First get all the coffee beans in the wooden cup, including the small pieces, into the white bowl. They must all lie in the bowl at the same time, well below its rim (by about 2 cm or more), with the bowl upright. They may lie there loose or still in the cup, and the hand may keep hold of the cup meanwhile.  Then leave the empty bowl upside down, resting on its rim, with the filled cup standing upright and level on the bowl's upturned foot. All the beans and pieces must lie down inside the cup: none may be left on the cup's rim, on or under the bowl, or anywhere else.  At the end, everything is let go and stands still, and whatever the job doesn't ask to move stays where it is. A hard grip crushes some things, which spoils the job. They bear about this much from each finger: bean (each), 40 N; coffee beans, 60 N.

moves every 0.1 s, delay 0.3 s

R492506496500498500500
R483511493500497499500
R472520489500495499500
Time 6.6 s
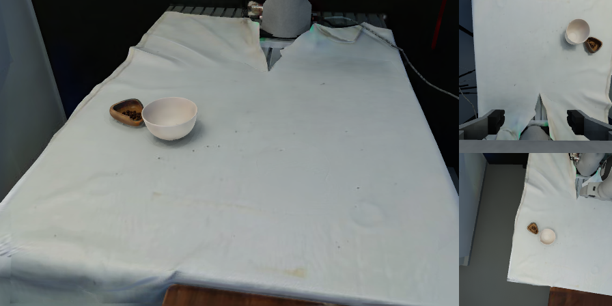C537 R527554493498600504401498517078e547464603

R462528486501493499500
R461532486502493499500
R459536485504493499460
R459536483504492499460
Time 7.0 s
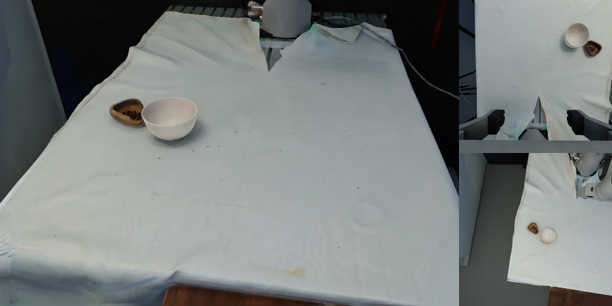C537 R523555491499600501401499514078e546463600

R458534481504492499476
R457533479503492500500
R455533479503492500510
R456533480503492500500
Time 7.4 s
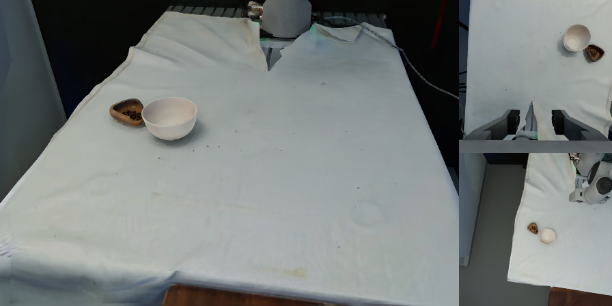C537 R512563487502600501400502507028e542460590

R455534480503491500500
R455534480503491499500
R457534480503492499500
R457534480503492498500
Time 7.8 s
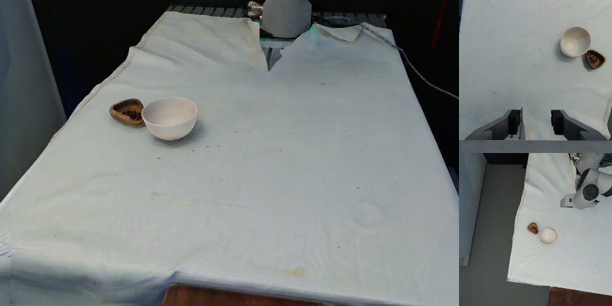C537 R501571483502600501400502500038e538458576

R458535479502493498500
R459535479502493498500
R458536479502493498500
R458536479502493497500
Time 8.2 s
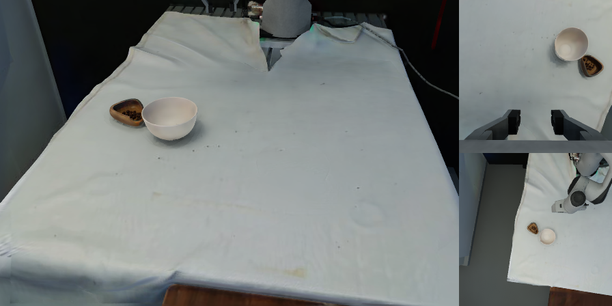C537 R489578478503600502400503492038e533459562

R458536479501493497500
R457536479501493498500
R457536479501492498500
R459536479501492498500
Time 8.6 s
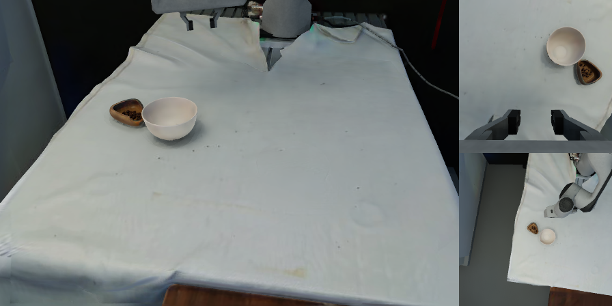C537 R478586474504600502401505485038e528462549

R459536479501493497500
R459537478500493497500
R461537478500493497500
R463536479500493497500
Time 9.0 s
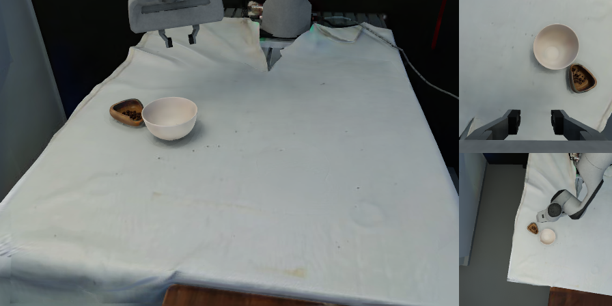C537 R466593469505600503403505478038e523468537

R468533480500494496500
R473529482500495496500
R478525484500495496500
R484520487500496496500
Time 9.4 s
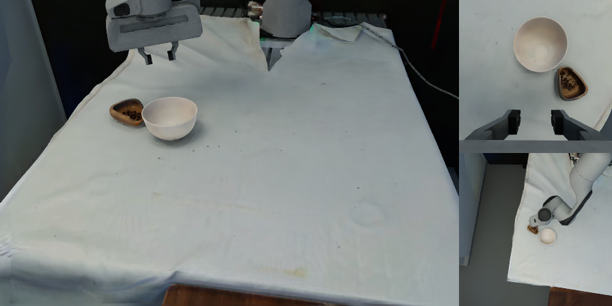C537 R455601465505600503404506472038e516475528

R488517489500497496500
R490515490500498496500
R491514491499498496500
R492514492499498496500
